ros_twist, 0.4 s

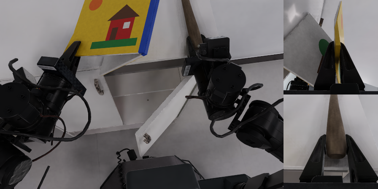R 387 -133 25, 98 4 -18, 4 -100 -4, 28. L 365 131 88, 89 -43 -13, 27 26 93, 5. Camera 105 30 544, 30 -4 -95, -13 -99 0

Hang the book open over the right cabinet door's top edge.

right_twist: {linear: {x: 0.004, y: 0.001, z: -0.020}, angular: {x: -0.09, y: 0.01, z: 0.00}}
right_gripper: {position: 0.000}
left_twist: {linear: {x: 0.004, y: -0.018, z: 0.022}, angular: {x: -0.21, y: 0.06, z: -0.10}}
left_gripper: {position: 0.000}
